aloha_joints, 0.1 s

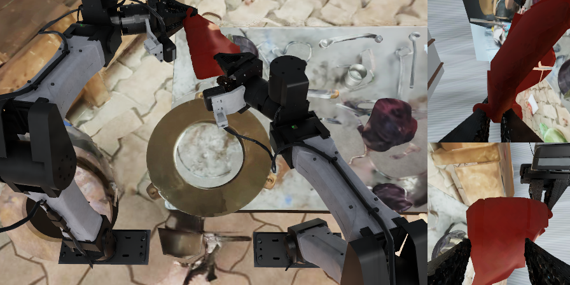R joints 17 71 41 12 -26 -90, 352 -43 225, 68 67 -29, 31 9 95, 59. L joints -7 107 82 3 67 107, 452 21 275, 25 -96 -14, -8 13 -99, 12. Camera -31 -40 803, 35 2 -94, 2 -100 -1
[-0.120, 1.866, 1.437, 0.060, 1.168, 1.867, 0.13, 0.298, 1.240, 0.710, 0.213, -0.461, -1.565, 0.63]

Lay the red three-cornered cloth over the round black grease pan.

[-0.114, 1.858, 1.432, 0.073, 1.146, 1.861, 0.00, 0.226, 1.085, 0.604, 0.289, -0.485, -1.579, 0.64]
